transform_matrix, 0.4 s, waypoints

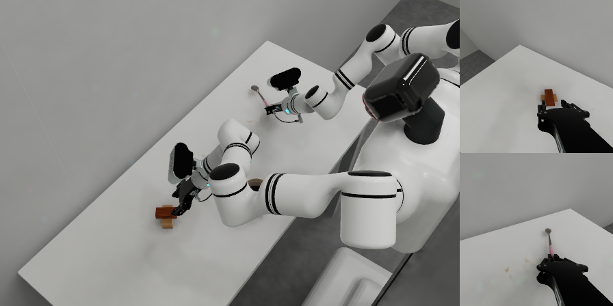R 463 -265 35, 60 -30 -74, -44 -90 0, 11. L 453 214 92, 42 30 -86, 60 -80 2, 47. Camera -56 662 1199, 36 -48 -80, -80 -59 0
right matrix: 0.664 -0.443 0.603 0.463 -0.330 -0.897 -0.295 -0.265 0.671 -0.003 -0.741 0.035; gripper: 0.011
left matrix: 0.681 0.602 0.417 0.453 0.525 -0.798 0.296 0.214 0.511 0.017 -0.859 0.092; gripper: 0.047

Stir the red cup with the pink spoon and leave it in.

right matrix: 0.660 -0.445 0.605 0.465 -0.330 -0.895 -0.299 -0.264 0.674 -0.002 -0.738 0.054; gripper: 0.000
left matrix: 0.681 0.602 0.417 0.453 0.524 -0.798 0.297 0.215 0.512 0.016 -0.859 0.092; gripper: 0.048
